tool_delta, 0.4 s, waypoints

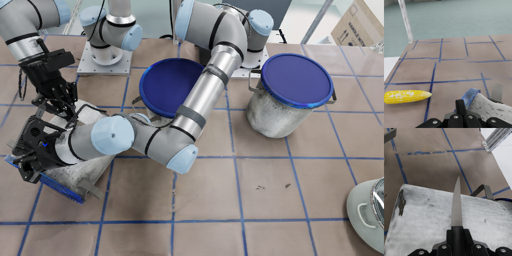R -325 539 334, 34 79 -51, -34 -40 -85, 17. L -403 524 185, -89 45 -5, -3 5 100, 0. Camera 795, 5 87 49, 100 -6 0

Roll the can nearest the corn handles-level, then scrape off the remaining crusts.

R486497494499506502483 L501506514500499499499
